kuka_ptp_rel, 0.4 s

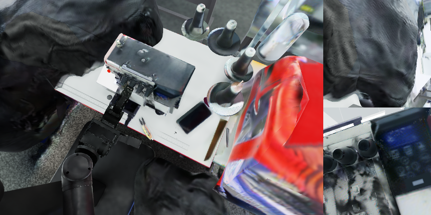R joints 24 -18 38 -111 -118 -37 25, 386 -133 201, 100 -1 0, 0 31 -95, 20. L joints 24 8 24 -152 -19 71 -54, 363 334 307, 80 -20 -57, -26 -97 -2, 107. Camera 220 -345 783, 26 13 -96, 44 -90 0

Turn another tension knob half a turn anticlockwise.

R: PTP_REL {A1 -0.30, A2 -0.21, A3 0.64, A4 -0.37, A5 -0.05, A6 -1.02, A7 -0.24}
R: GRIP(3.8)
